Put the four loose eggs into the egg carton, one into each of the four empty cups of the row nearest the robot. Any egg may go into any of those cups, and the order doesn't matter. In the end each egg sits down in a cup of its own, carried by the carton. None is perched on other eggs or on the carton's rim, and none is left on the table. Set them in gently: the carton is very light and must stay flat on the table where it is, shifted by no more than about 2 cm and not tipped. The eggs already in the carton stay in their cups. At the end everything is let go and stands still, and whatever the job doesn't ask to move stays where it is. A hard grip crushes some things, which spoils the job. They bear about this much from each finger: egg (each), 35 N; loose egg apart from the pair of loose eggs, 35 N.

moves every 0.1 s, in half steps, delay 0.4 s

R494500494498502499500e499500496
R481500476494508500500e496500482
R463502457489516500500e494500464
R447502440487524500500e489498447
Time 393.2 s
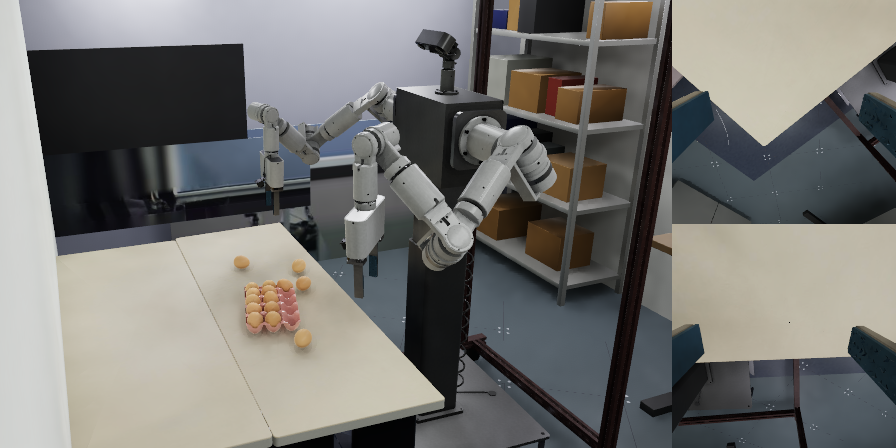C520 R446683790498600502466498594094e477644831 L517660590503600505535495594095e561625570

R437506428486528497500e488494434
R434512423484528496500e489492426
R442516419487528495500e493488419
R453524419490526492500e495482415
R464528417493522491500e497478414
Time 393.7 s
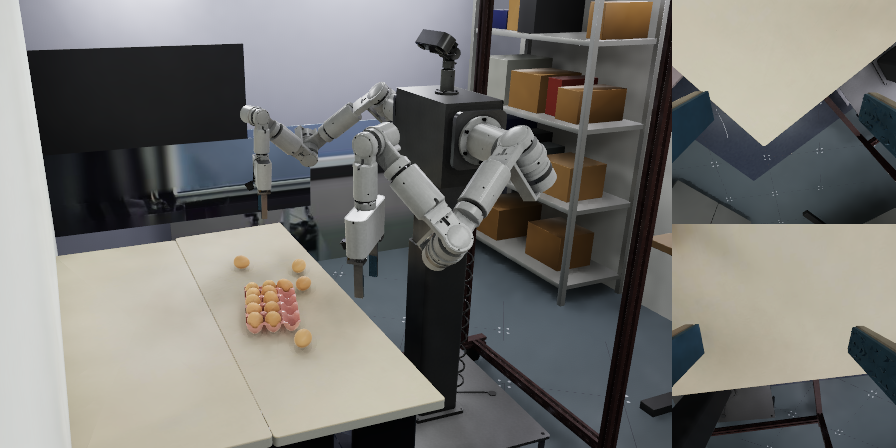C520 R436685781498600495480505598094e476644823 L517660590503600505535495594095e561625570

R480532420497518490500e500474417
R495534426502514490500e503472422
R507534434503508491500e506472432
R512528443503504492500e506476443
R514518456502502494500e505480457
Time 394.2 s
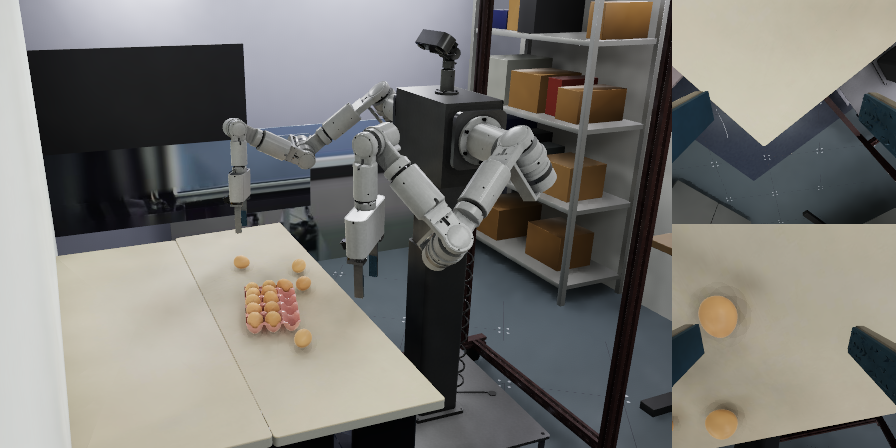C520 R423691762500599487504513599094e474641804 L517660590503600505535495594095e561625570

R512510472e503488475
R506502489e502494490
R504498495
R504500495
R501500496
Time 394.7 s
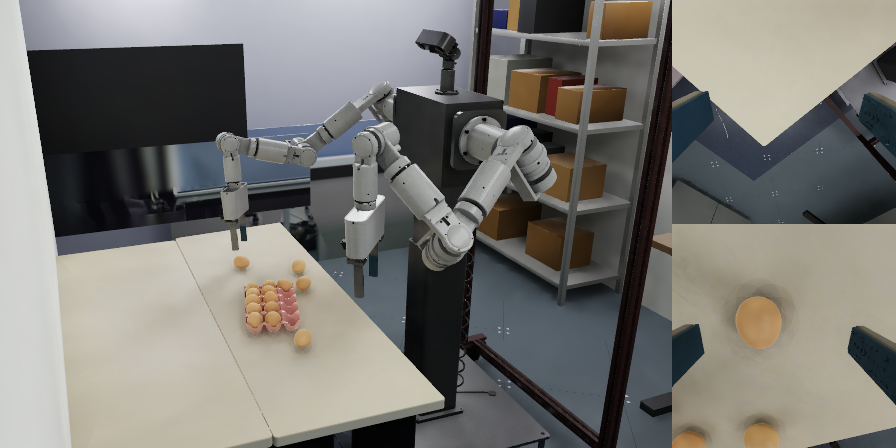C520 R423699746506599490513510599094e476635787 L517660590503600505535495594095e561625570

R501498496
hold
hold
hold
hold
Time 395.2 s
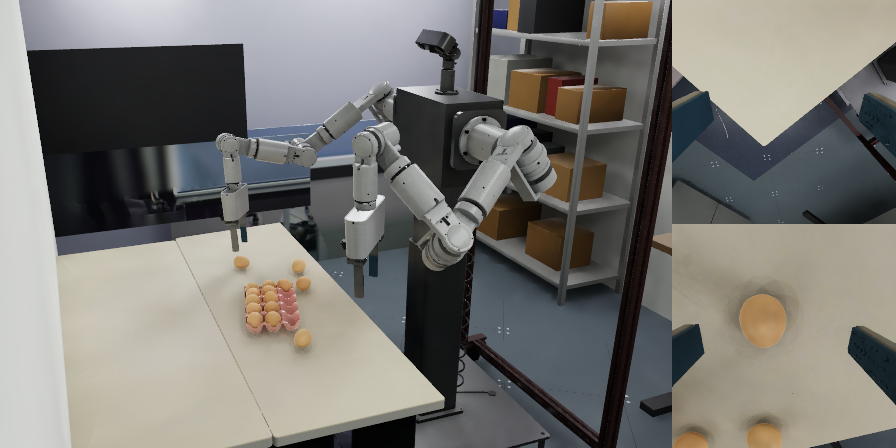C520 R423699746506599490513509599094e476635787 L517660590503600505535495594095e561625570

R500508494501496498495
R500518489501494498495
R498518489498496499493
R498520489498496499493
R498522489500496500493
R497520490500496500493
R498520493500496500493
R500522494500498500493
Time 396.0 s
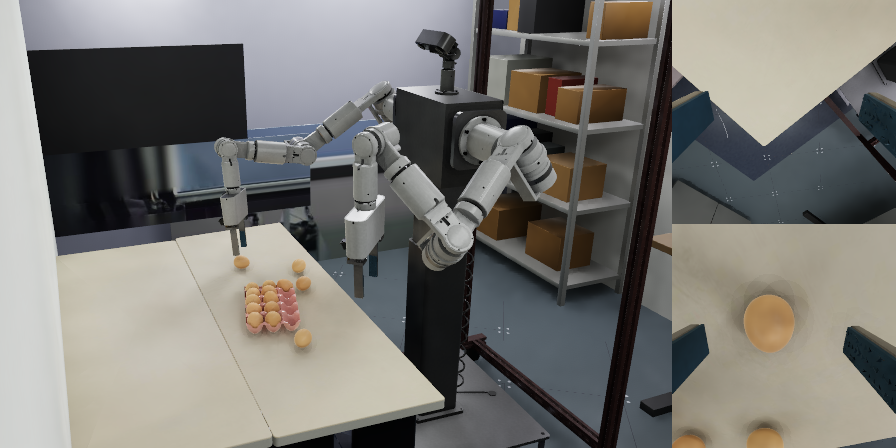C520 R424703743508599489510510599087e476633785 L517660590503600505535495594095e561625570

R499522496500500500493
R499522497500500500493
R501518498500500500493
R501512498500500500493
R500506500500500500493
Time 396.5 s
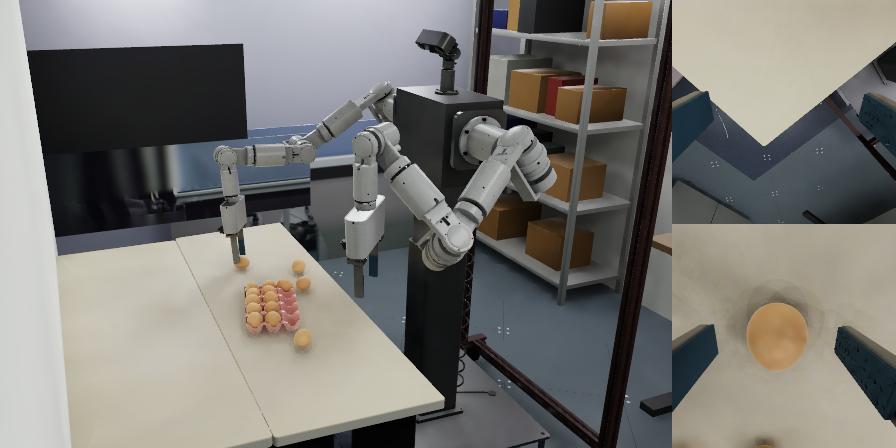C520 R423709741508599490508510599075e475631783 L517660590503600505535495594095e561625570

R500502500500500500493
R500500500500500500493
R500500500500500500493
R500500500500500500493
R498500499500500500493
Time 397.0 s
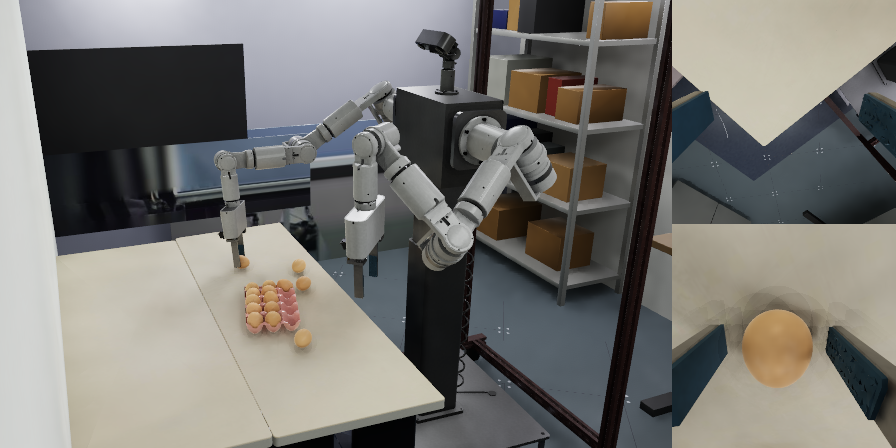C520 R423712741508599490508510599063e476631783 L517660590503600505535495594095e561625570

R500500500500500500493
R500500500500500500493
R500500500500500500493
R500500500500500500493
R500500500500500500493
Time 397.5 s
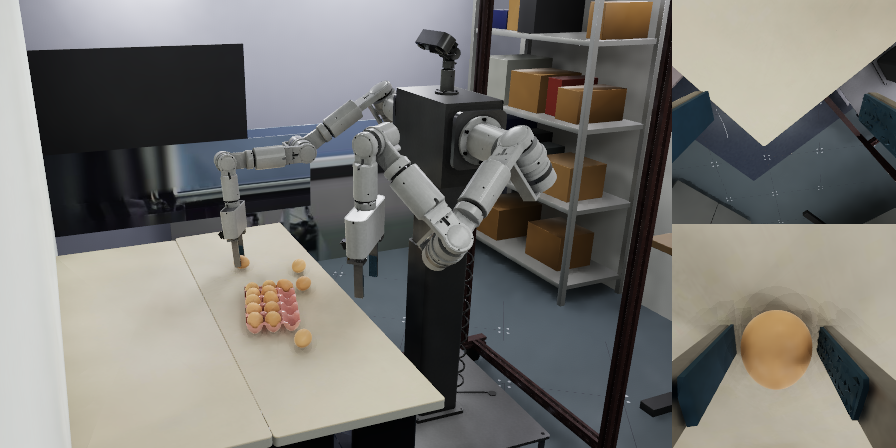C520 R423712741508599490508510599051e475631783 L517660590503600505535495594095e561625570

R500500500500500500493
R500500500500500500495
R500500500500500500495
R500494500499498502507
R499484502499496504500
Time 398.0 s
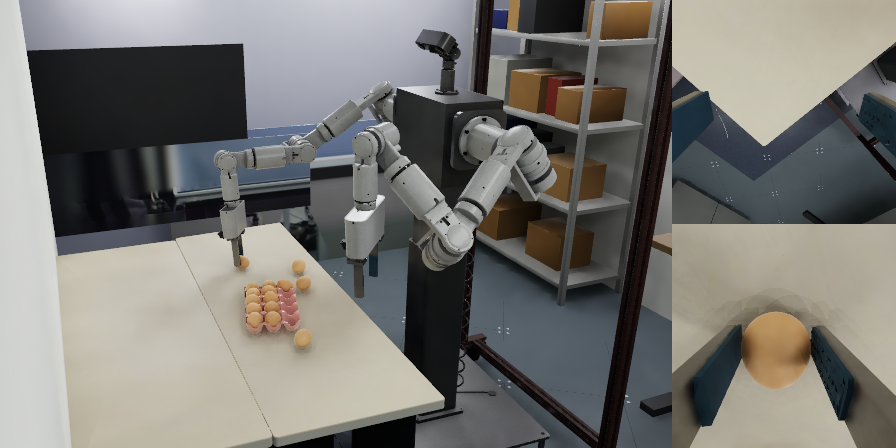C520 R423712741508599490508510599043e476631783 L517660590503600505535495594095e561625570

R504474495497492509500
R507468486494486517500
R513468475492482523500
R518466468490478526500
R523466461490476528500
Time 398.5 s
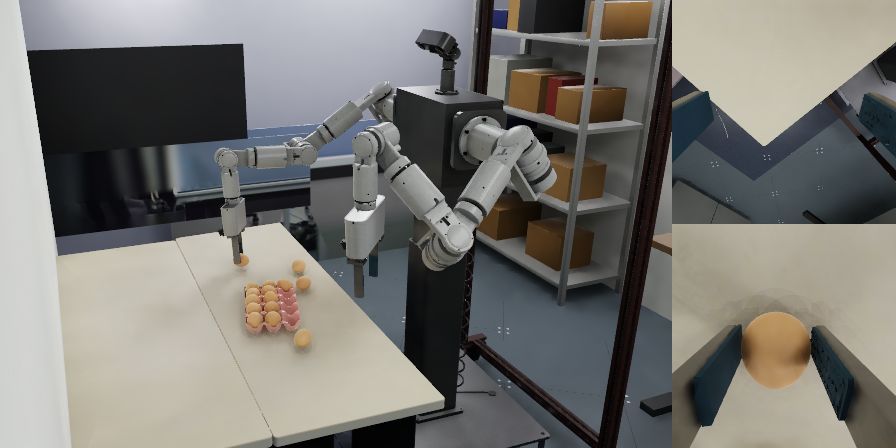C520 R423709740505599488505511599043e477634784 L517660590503600505535495594095e561625570

R523466455490478528500
R523466453490478528500
R523468453490476528500
R523470455489476526500
R523470455488478528500
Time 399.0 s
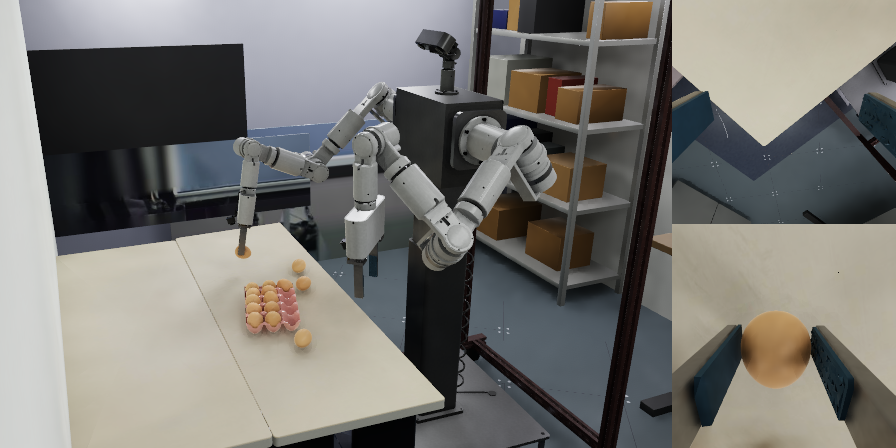C520 R426699731484597479482518597043e486649788 L517660590503600505535495594095e561625570

R523470453490478528500
R523468453490478528500
R519470458490478528500
R519476464490476528500
R511488483495488515500
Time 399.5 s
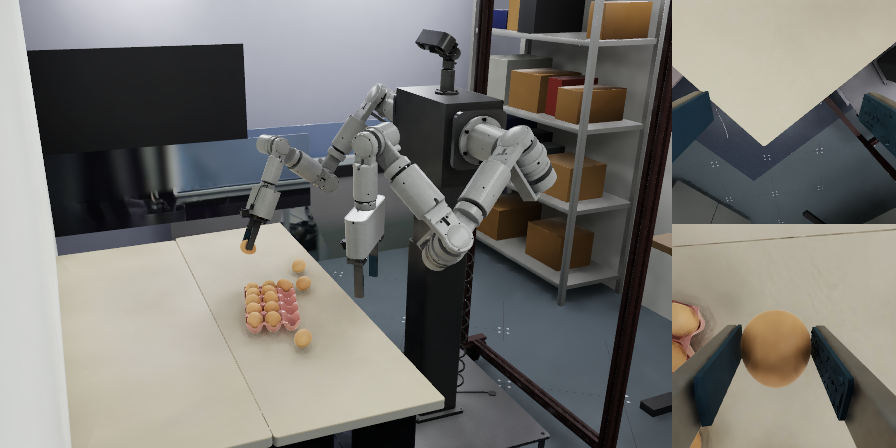C520 R433689718466587464456520588043e494659792 L517660590503600505535495594095e561625570

hold
hold
hold
hold
R502502490e501500498
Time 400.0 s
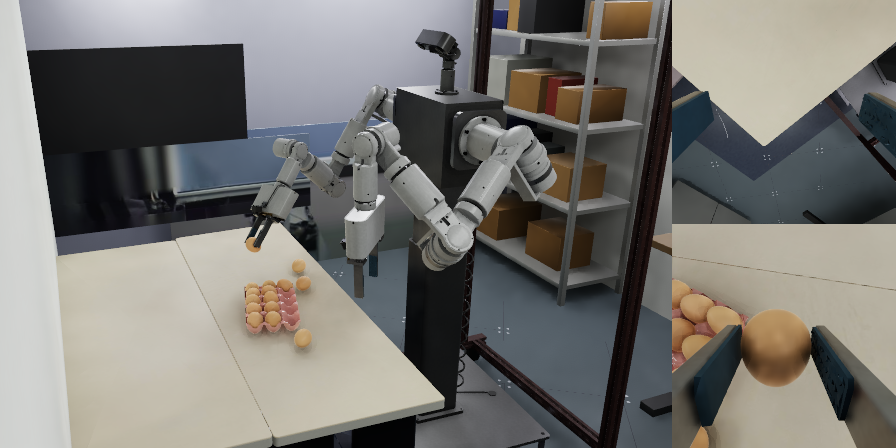C520 R438684710457576451438515577043e499664797 L517660590503600505535495594095e561625570

R503506467499498504500e501498492
R509510435497496509500e504496484
R518514409495494515500e504494478
R531516390495490519500e506492472
R542514379494486523500e505488468
R557510372492482529500e503486467
R571508375491478531500e503486469
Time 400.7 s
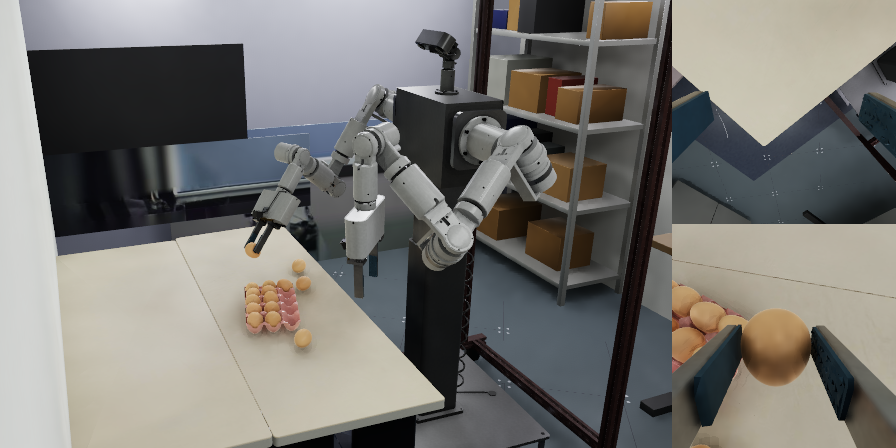C520 R439686700454573449436513576043e499663794 L517660590503600505535495594095e561625570

R580508384489472530500e502486471
R583508400490470526500e501486475
R578508420494472523500e502486477
R564506442494478517500e501490481
R539504468497488509500e500494489
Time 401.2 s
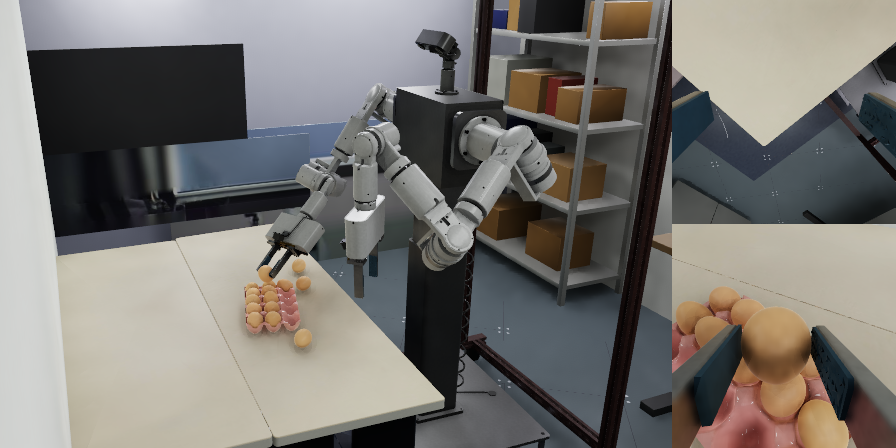C520 R454690667448556436423501564043e500660786 L517660590503600505535495594095e561625570

R512500490499496504500e499496496
hold
hold
hold
hold
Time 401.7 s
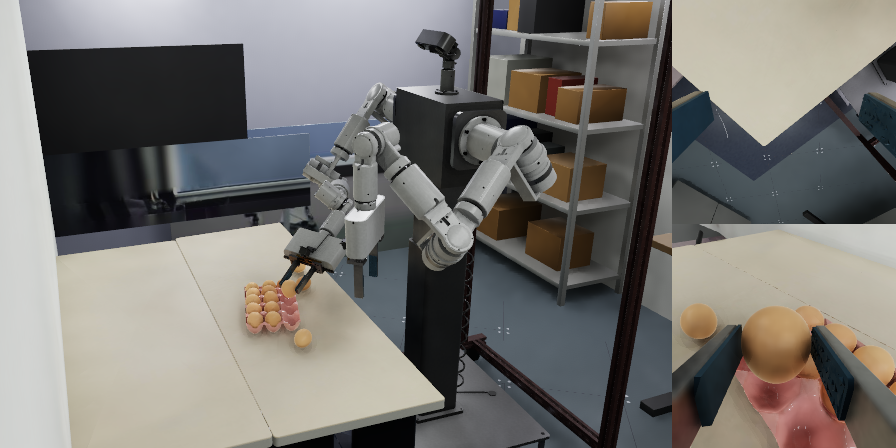C520 R470692651453544423413492548043e501658782 L517660590503600505535495594095e561625570

R498510499
R497520501
R497522503
R497524503501502503500
R497524501
R500522500
R497522501
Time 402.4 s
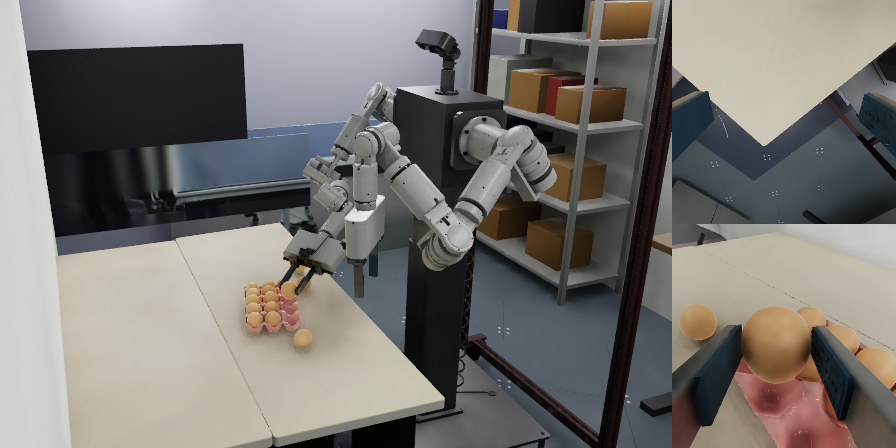C520 R469693651453543423413491548043e501658782 L517660590503600505535495594095e561625570

R497522501
R499518502
R500512500
R500506500500500500514
R500502500500500500509
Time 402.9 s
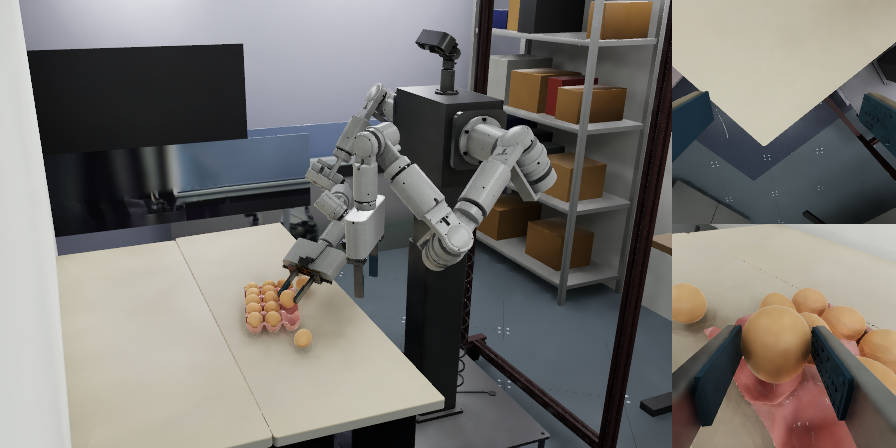C520 R468700652452543424413490549043e503660782 L517660590503600505535495594095e561625570

hold
hold
hold
hold
hold
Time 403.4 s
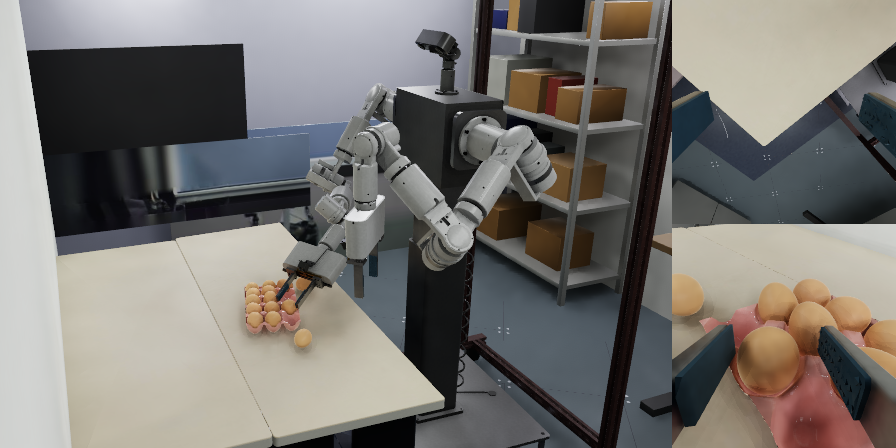C520 R468702652452543424413490549053e504660782 L517660590503600505535495594095e561625570

R500492500501500498500
R500484500504500495500
R502472511512500490500
R504460525518502485500
R505454538522502480507
R506454547525502477507
R501472526516502486500
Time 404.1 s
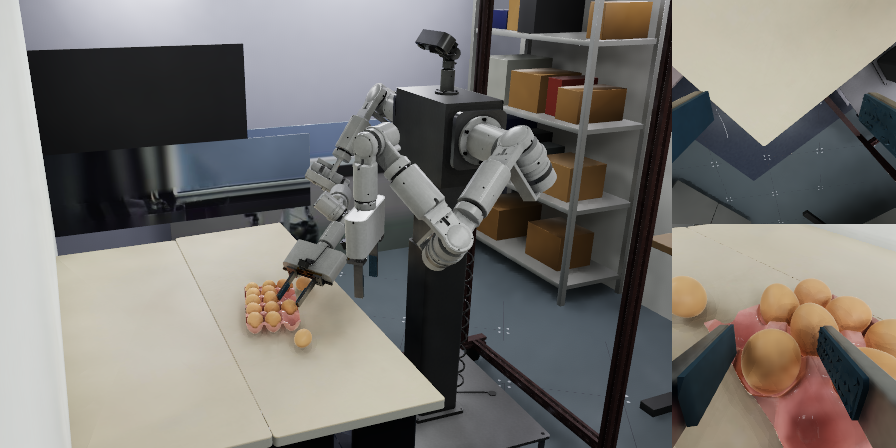C520 R469701652453545424413492549052e503659781 L517660590503600505535495594095e561625570

R501494504
R499502502
hold
hold
hold
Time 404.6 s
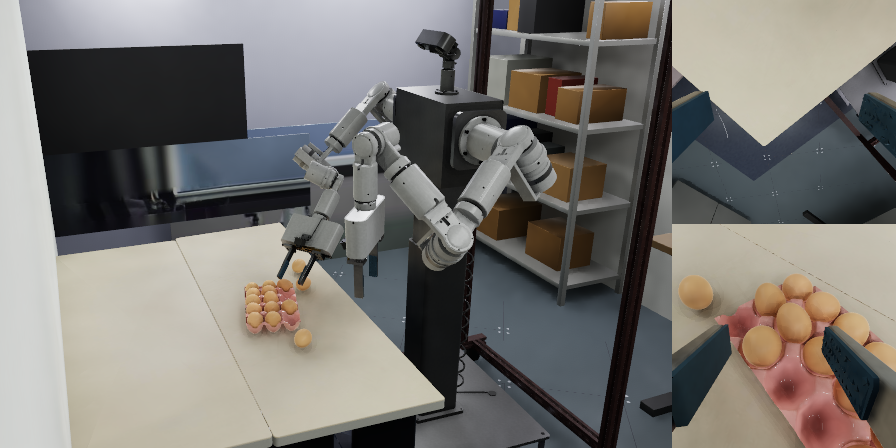C520 R469690660460565435413496549059e492648779 L517660590503600505535495594095e561625570

R494502506503502499500e500500500
R477508522510506497500e502500494
R463516542520512492500e504498489
R460524564529516485500e507494481
R469530580535514479500e508494477
R491530590538512471500e508492477
R515526593536508464500e508490477
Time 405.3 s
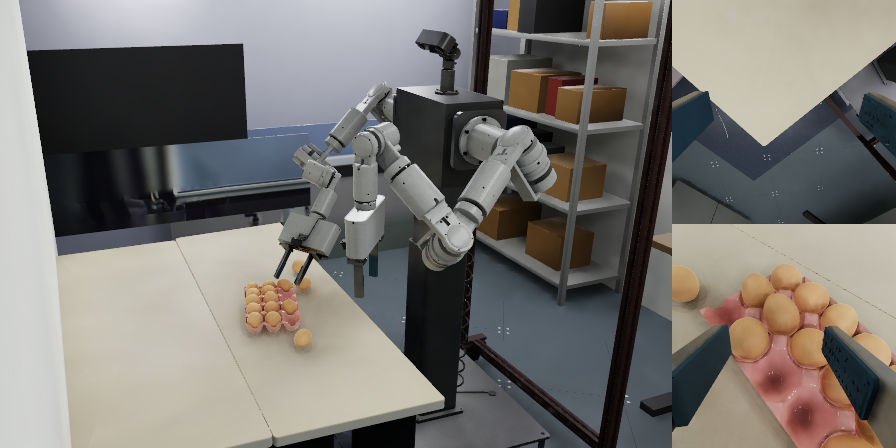C520 R466692664459569441415494552059e492648778 L517660590503600505535495594095e561625570

R536518590531502460500e508490479
R549508582528498459500e505490481
R555498565523496461500e505490481
R549492546515496469500e504492484
R531494526507496481500e503496492
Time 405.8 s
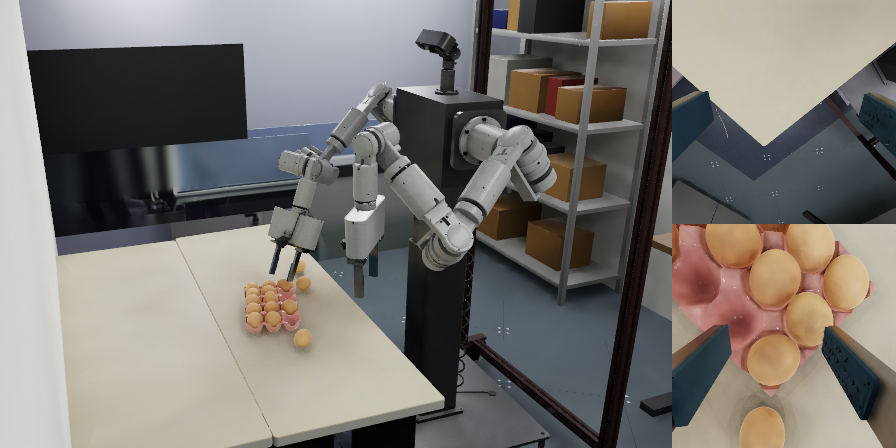C520 R462699687476593472419496559059e494646773 L517660590503600505535495594095e561625570

R512498509502498494500e501500498
hold
hold
hold
hold
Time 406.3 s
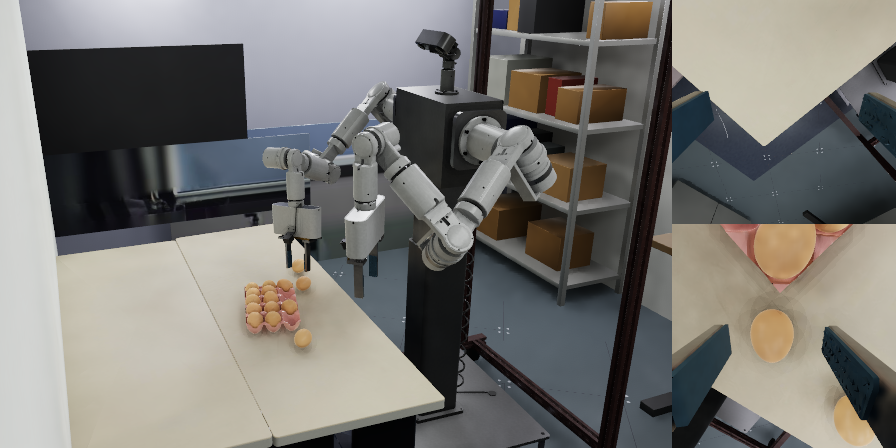C520 R473699701502599487418509556059e495644769 L517660590503600505535495594095e561625570

R502508501
R504518499
R504522499
R505522498
R505522498501502498500
R504522499e491500512
R504522499e489500513
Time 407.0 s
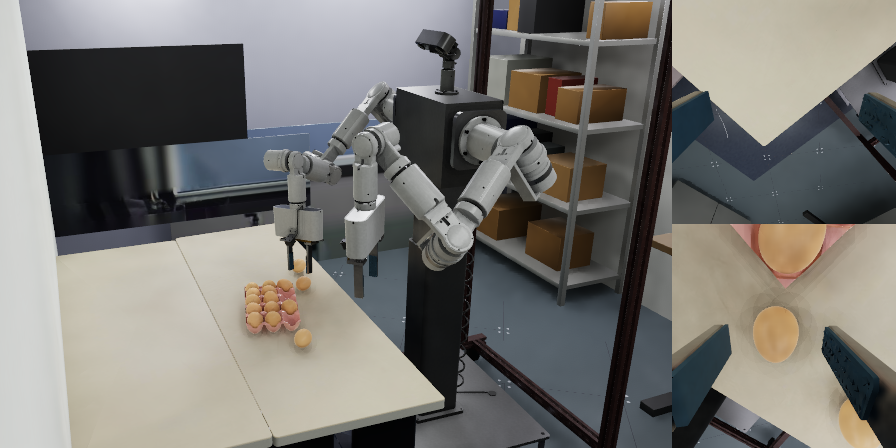C520 R475701700502599487418509556059e496645770 L517660590503600505535495594095e561625570

R502522501
R503522499
R503522499
R501518498
R500512500
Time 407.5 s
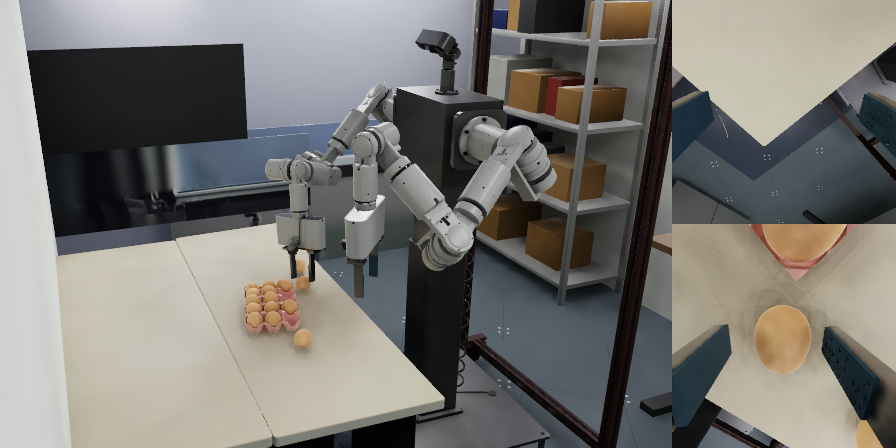C520 R476708700503599487418510556059e496647771 L517660590503600505535495594095e561625570

R500506500500500500495
R500502500500500500495e492496505
R500500500500500500493e492496505
R499500502500500500493
R500500500500500500493
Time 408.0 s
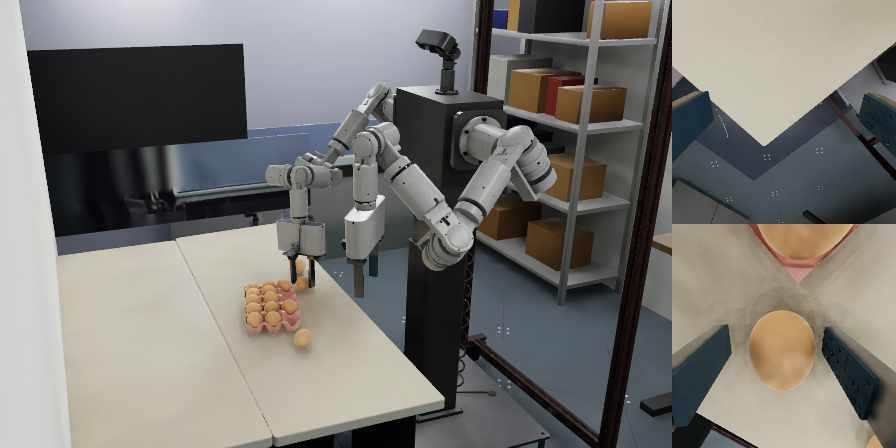C520 R476712699503599487418510557058e496648772 L517660590503600505535495594095e561625570

R500500500500500500493
R500500500500500500493
R500500500500500500493
R500500500500500500493
R500500500500500500493
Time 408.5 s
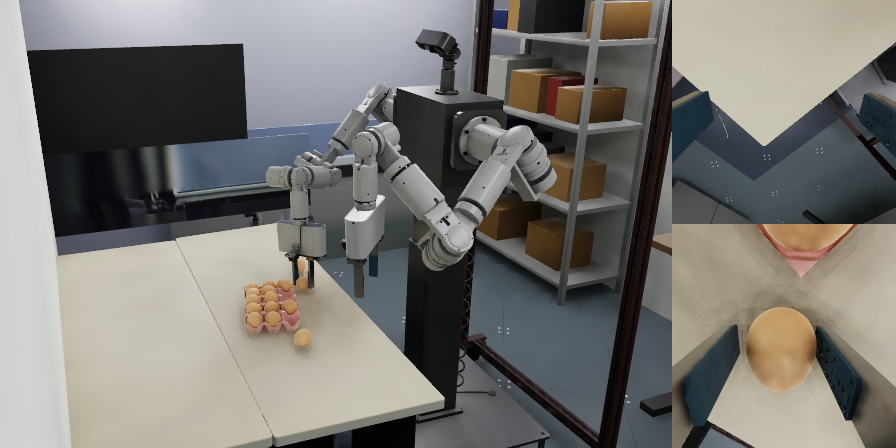C520 R477713700504599487418510556047e496648772 L517660590503600505535495594095e561625570

R500500500500500500495
R500500500500500500495
R500488500497500501507
R497476501496500505500
R495466496490500511500
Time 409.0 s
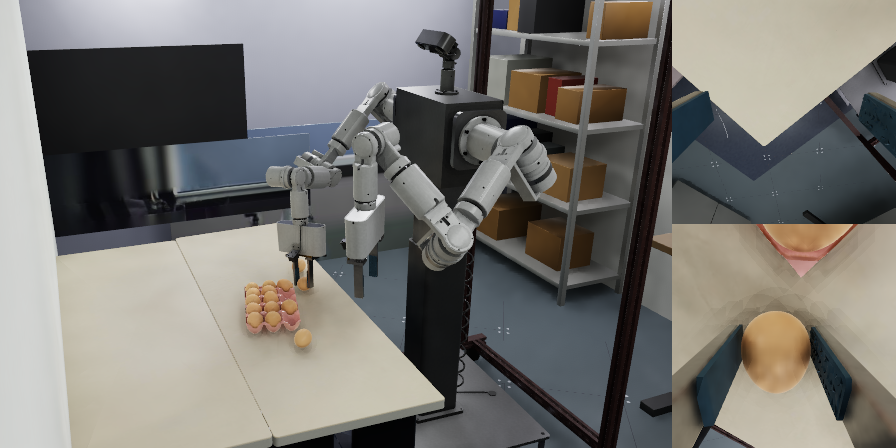C520 R477713700504599487418510556042e496648773 L517660590503600505535495594095e561625570

R495458492484500515500
R495460485480500520500
R493464478476502525500
R494468475473502526500e503528544
R493472472473500526500e504526542
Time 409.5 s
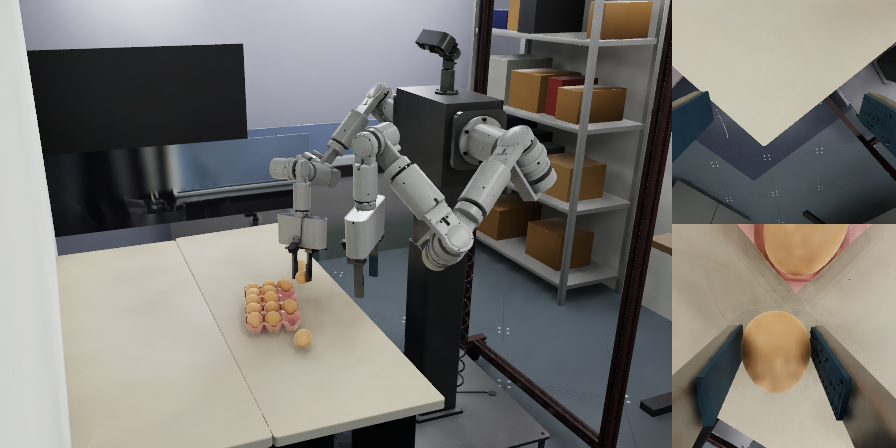C520 R476707699498598482418509556042e495649775 L517660590503600505535495594095e561625570

R491476471473500526500
R494478470473502526500
R495482473473502526500
R496484477473502526500
R498492489486500516500
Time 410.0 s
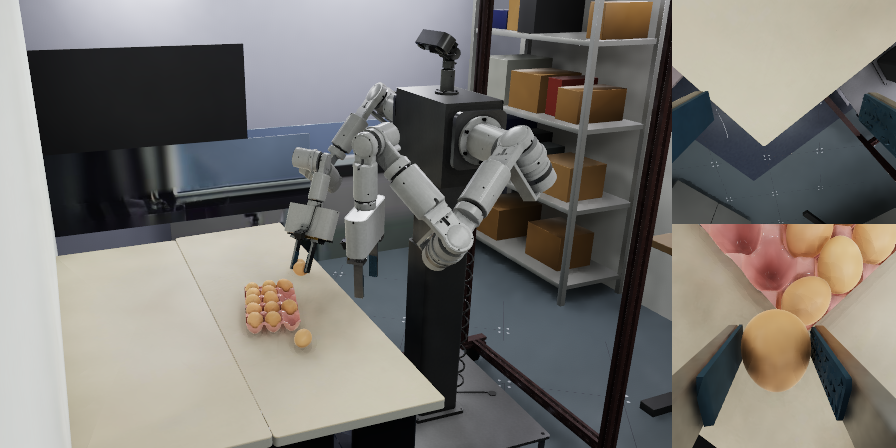C520 R474697693477589460417503555042e496656785 L517660590503600505535495594095e561625570

Re495500509
Re490496503
hold
hold
hold
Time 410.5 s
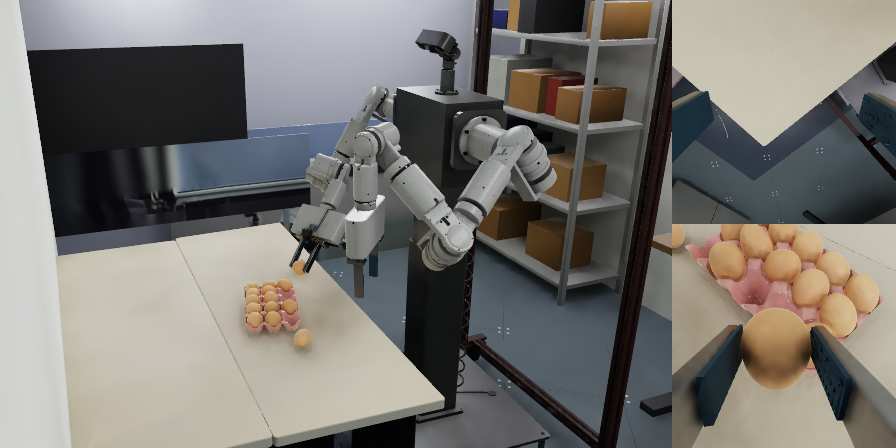C520 R474693686459571443417497556042e503665794 L517660590503600505535495594095e561625570

R496502494497502501500e500500500
R485504476492506505500e498496495
R474504454484510509500e493492489
R469504440480510514500e492488487
R474504431477504517500e491486484
R483502430477498517500e490486486
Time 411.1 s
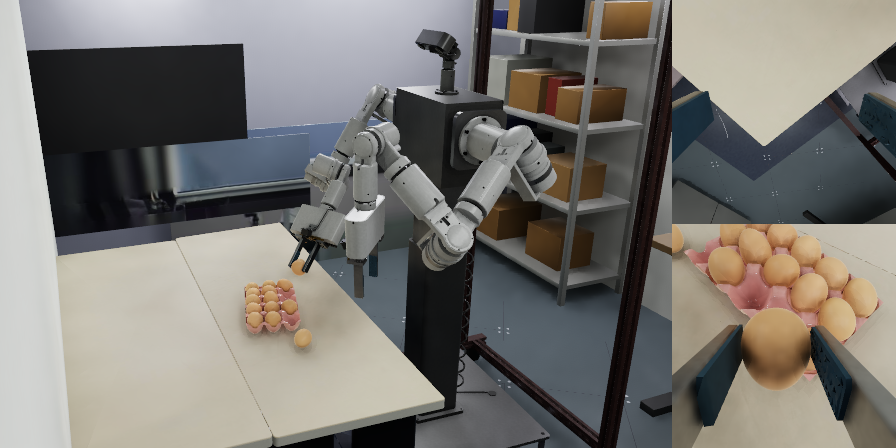C520 R473693685457570442418497557042e501664794 L517660590503600505535495594095e561625570

R493502438479494516500e490486486
R500502453483492511500e491490488
R504502472491494507500e496494494
R502500490e499496496
hold
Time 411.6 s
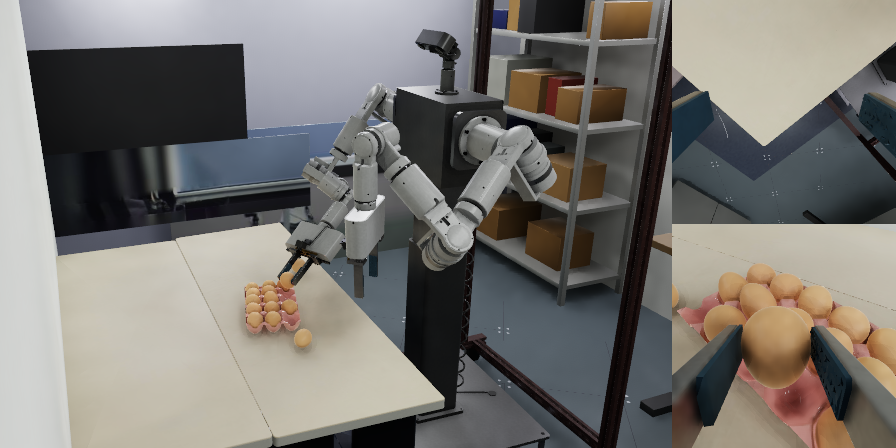C520 R466695668447550432421500562042e499661791 L517660590503600505535495594095e561625570

hold
hold
hold
R501512498
R499522497
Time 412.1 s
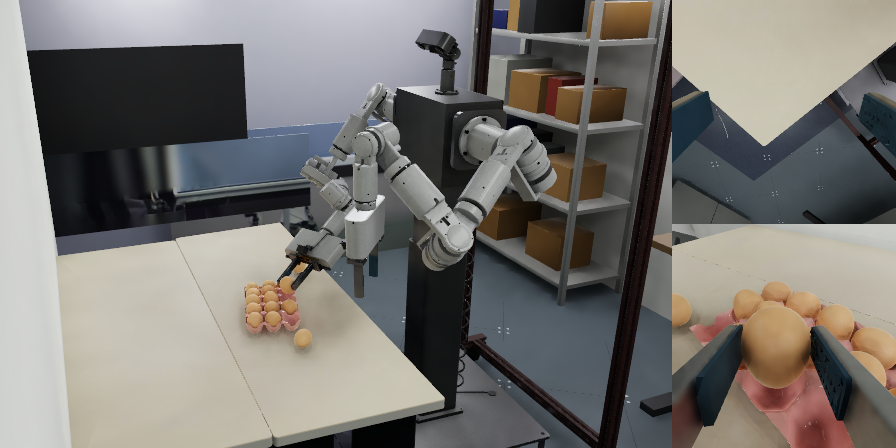C520 R467695663447544427419500559042e498660790 L517660590503600505535495594095e561625570

R500524500
R500524500501502498500
R501522498
R501518498
R500510500500500500514
R502502501500500500509
hold
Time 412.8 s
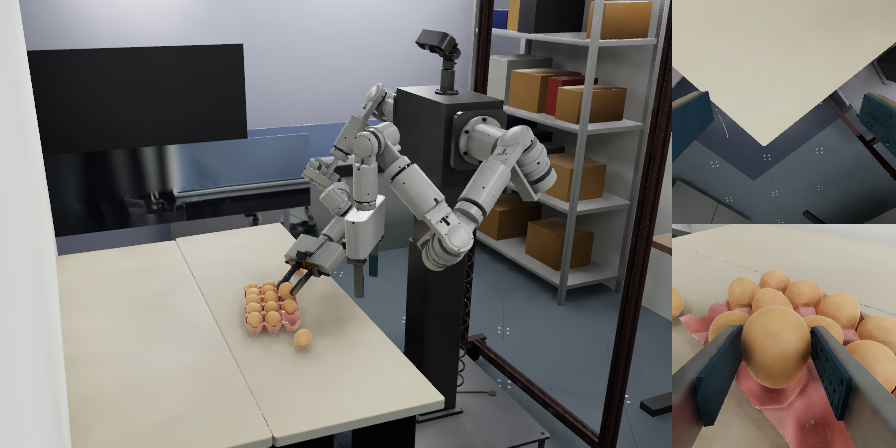C520 R466700663446544428420500559042e500661789 L517660590503600505535495594095e561625570

hold
hold
hold
hold
R500494500503498499500
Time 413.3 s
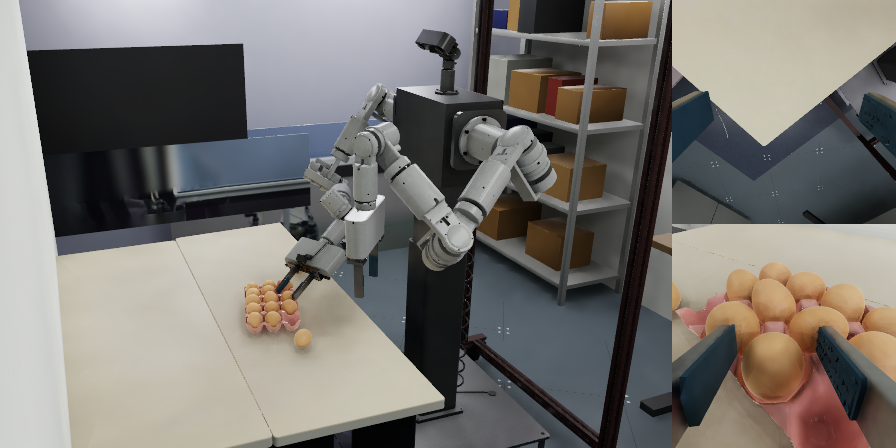C520 R466702663446544428420500560051e501661789 L517660590503600505535495594095e561625570

R500486500
R500472513511496493500
R501462526521494490500
R500450547526492486509
R503446563531492484509
R501448566531492484500
R502454565531490484500
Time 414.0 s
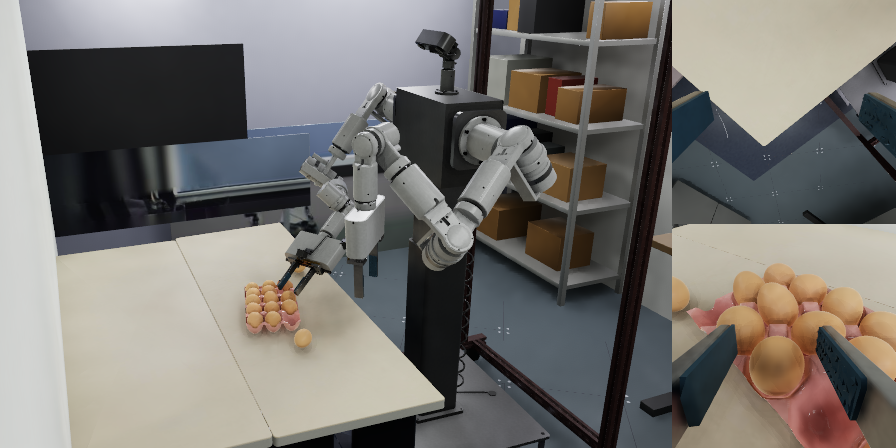C520 R467698664450551430418500558051e495657789 L517660590503600505535495594095e561625570

R498474535518494492500
R500492506
hold
hold
hold
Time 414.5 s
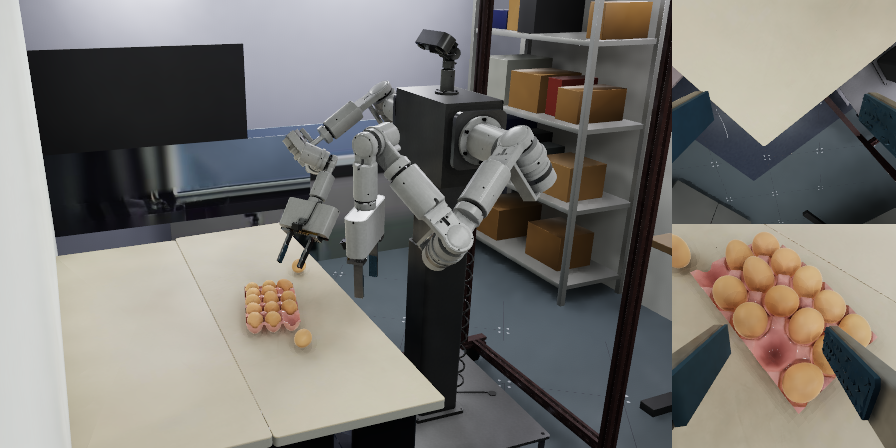C520 R468685680464574444414496550060e480640790 L517660590503600505535495594095e561625570

R497510514507500498500e497498501
R488534551524498494500e491490507
R484558596540496489500e483484517
R488564632551494482500e478480524
R502552652554490475500e478476526
R517532653551486470500e477474528
R523512636544484467500e481476523
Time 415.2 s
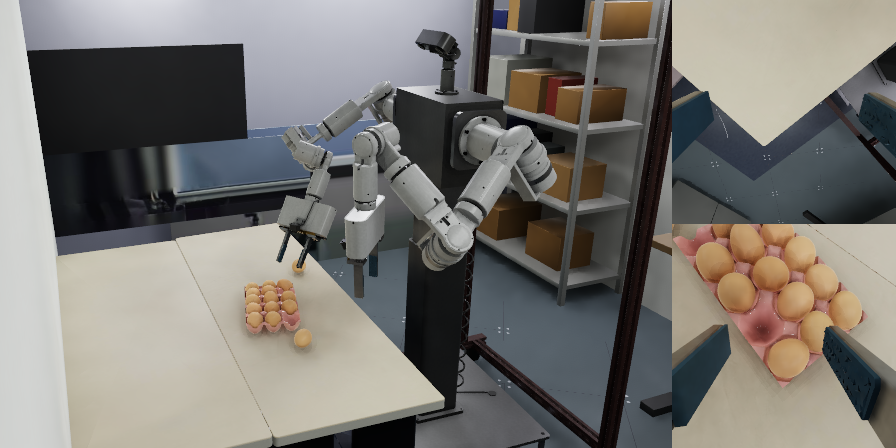C520 R467691688468583454412493548060e478637791 L517660590503600505535495594095e561625570

R524498604532488471500e485480518
R518492562519492483500e491488512
R506496524506496494500e496496505
hold
hold
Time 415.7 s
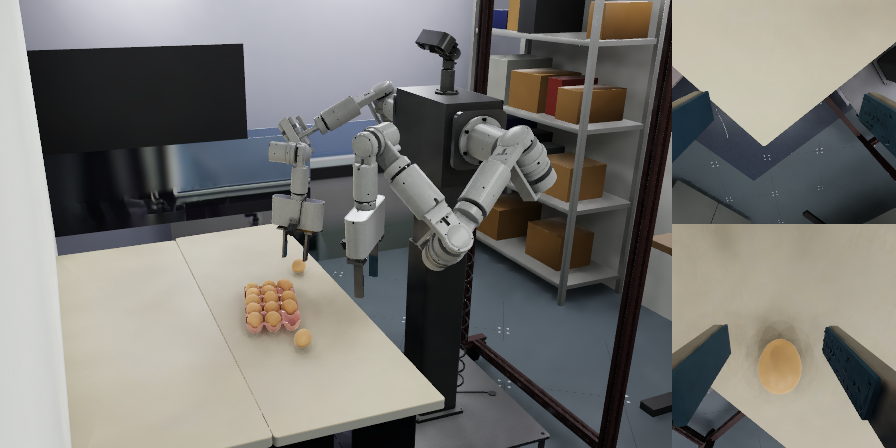C520 R469701724492599492406495534060e473632797 L517660590503600505535495594095e561625570

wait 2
R500510500500504500500
R498520499500506500500
R496522499499506502500
R499526502500506500500
R499526502
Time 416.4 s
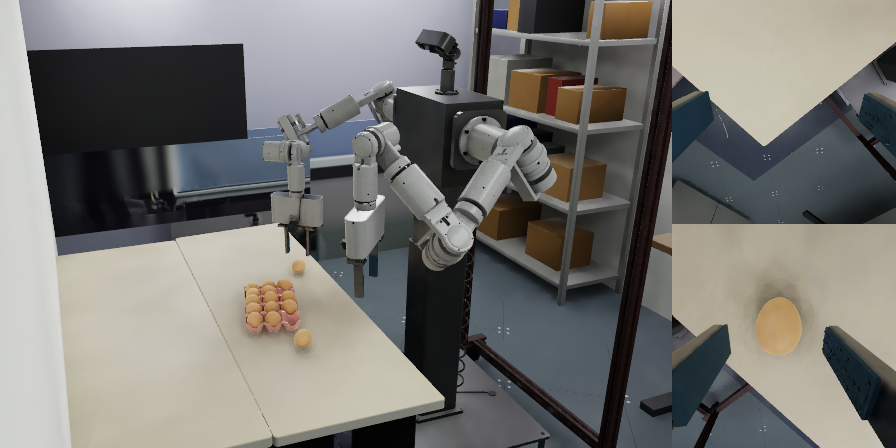C520 R471700732500600500405500531060e472630798 L517660590503600505535495594095e561625570

R499524502500504500500
R500524500
R500524500
R500522500
R500518500
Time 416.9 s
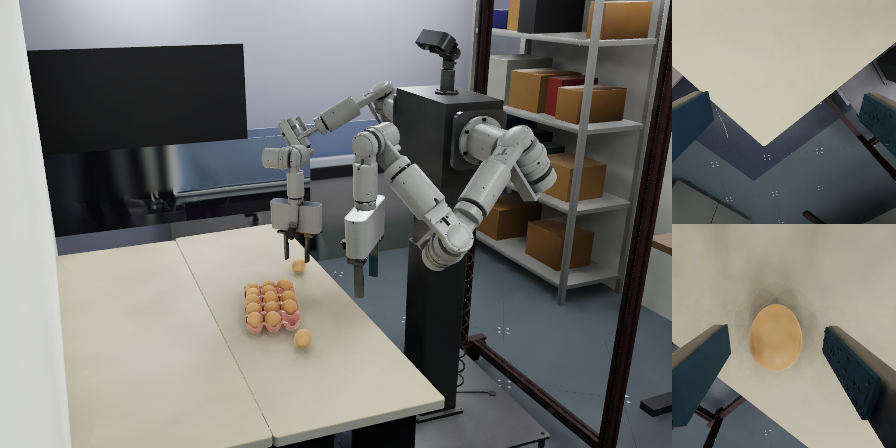C520 R470706732499600500406500535060e473633799 L517660590503600505535495594095e561625570

R500510500500500500495
R500504500500500500495
R500500500500500500493
R500500500500500500493
R500500500500500500493
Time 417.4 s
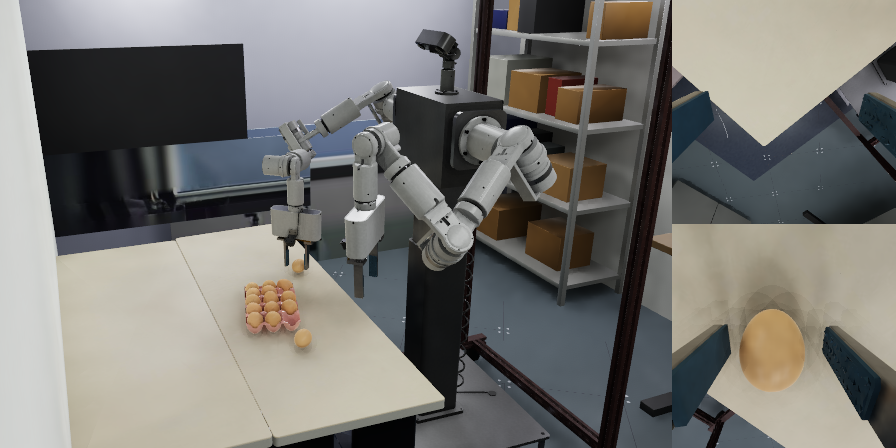C520 R470711732499600500407499537060e474636799 L517660590503600505535495594095e561625570

R500500500500500500493
R500500500500500500493
R500500500500500500493
R500500500500500500493
R500500500500500500493
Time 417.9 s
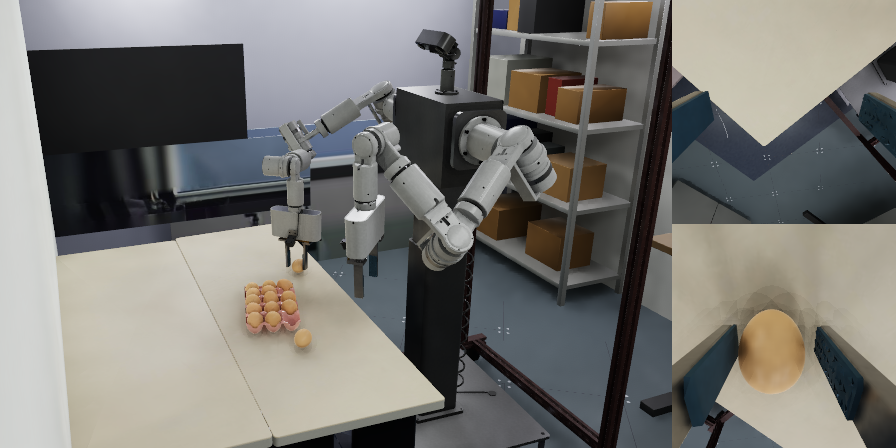C520 R470712732499600500407499537048e474636800 L517660590503600505535495594095e561625570

R500500500500500500495
R500500500500500500495
R500492500497500501507
R500484500495500502500
R500474489487502506500
